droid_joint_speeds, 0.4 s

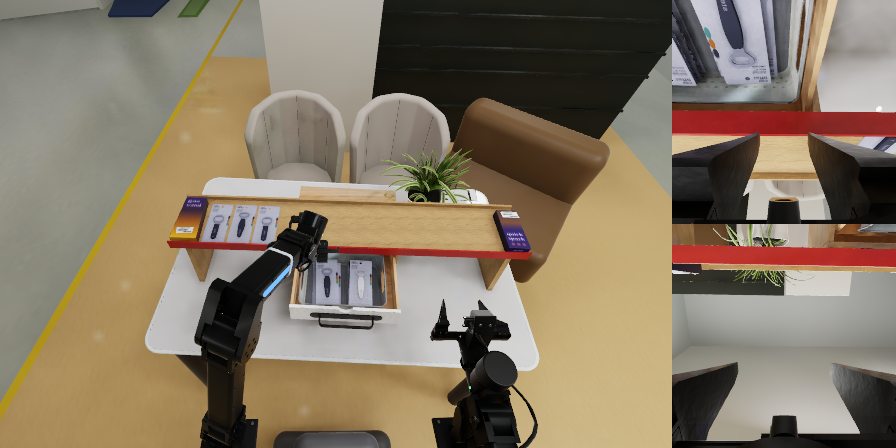R joints -2 -2 0 0 0 -3, 245 -271 351, 100 -3 -3, 3 100 -2, 84. L joints -24 109 83 -33 -10 -19, 450 101 277, 54 -2 -84, 3 100 0, 41. Camera -116 57 1095, 63 -4 -77, -2 -100 3

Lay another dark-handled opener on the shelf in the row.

[0.00, 0.00, 0.00, 0.00, 0.00, 0.00, 0.00, -0.32, 0.20, -0.34, 0.48, -0.17, -0.28, 0.50]
